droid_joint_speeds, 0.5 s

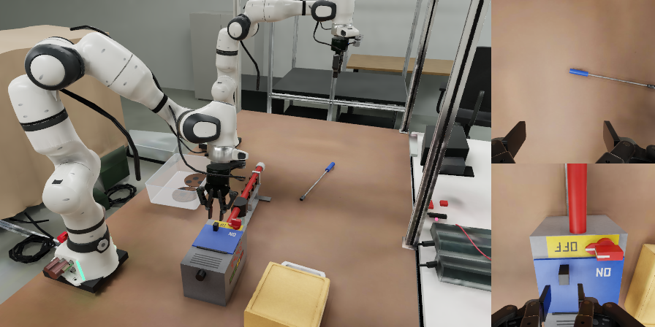R joints 27 -11 11 -144 -15 125 -47, 349 -341 202, 2 -26 -97, 100 7 1, 37. L joints 9 5 -12 -84 2 90 0, 584 517 483, 1 0 -100, -2 -100 -1, 90. Camera 767 -1175 890, -31 83 -47, 94 35 0

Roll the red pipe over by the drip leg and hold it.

[0.01, -0.04, -0.01, 0.03, 0.01, -0.07, -0.02, 0.58, 0.00, 0.00, 0.00, 0.00, 0.00, 0.00, 0.00, 0.00]
